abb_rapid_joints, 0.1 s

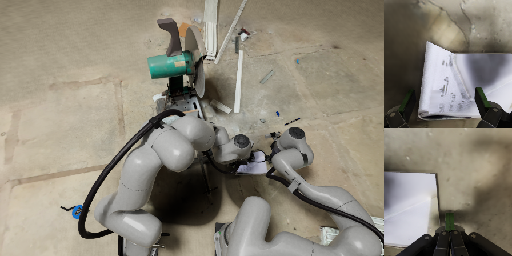R joints 69 -78 -102 -134 -89 107 5, 416 -443 16, -1 0 -100, 32 -95 0, 0. L joints -20 38 -28 -120 35 161 -91, 384 -267 11, 7 -19 -98, 32 -92 21, 91. Camera -87 -2 1233, 48 2 -87, 8 -100 2
T_ROB_R: MoveAbsJ [69.4,-77.9,-102.1,-134.4,-89.3,106.8,5.4], vmax, fine, tool0;
T_ROB_R: g_MoveTo 0.1;
T_ROB_L: MoveAbsJ [-20.2,38.0,-27.5,-119.5,35.3,161.5,-91.1], vmax, fine, tool0;
T_ROB_L: g_MoveTo 90.8;

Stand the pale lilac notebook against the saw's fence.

T_ROB_R: MoveAbsJ [69.6,-78.1,-102.2,-134.3,-89.7,107.1,5.8], vmax, fine, tool0;
T_ROB_R: g_MoveTo 0.4;
T_ROB_L: MoveAbsJ [-20.5,38.2,-27.2,-119.3,35.4,161.6,-91.4], vmax, fine, tool0;
